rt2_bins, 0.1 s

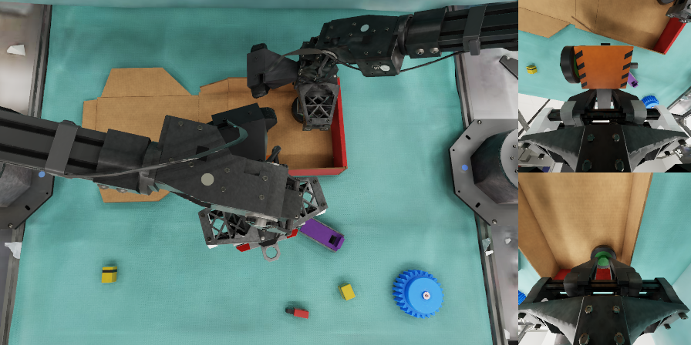R 132 -102 41, -1 1 -100, 100 1 -1, 22. L -98 -6 164, -2 0 -100, 28 -96 -1, 28. Camera -140 10 680, 21 -2 -98, -1 -100 2

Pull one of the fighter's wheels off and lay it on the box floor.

0 128 128 126 128 128 128 255 128 128 128 128 128 128 255
